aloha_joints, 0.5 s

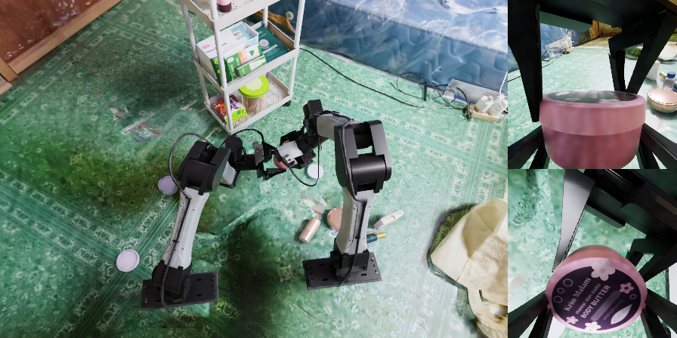R joints 1 118 74 -37 -28 -116, 392 -140 189, 12 47 -88, 85 41 33, 77. L joints -25 152 74 64 65 19, 394 -119 161, -1 -99 -10, -99 2 -10, 73. Camera -114 14 1070, 47 -3 -88, -11 -99 -2
[-0.433, 2.661, 1.300, 1.115, 1.133, 0.328, 0.74, 0.026, 2.062, 1.287, -0.651, -0.488, -2.018, 0.78]

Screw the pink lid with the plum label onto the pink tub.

[-0.432, 2.664, 1.302, 1.119, 1.141, 0.330, 0.33, 0.030, 2.068, 1.281, -0.640, -0.495, -2.021, 0.37]
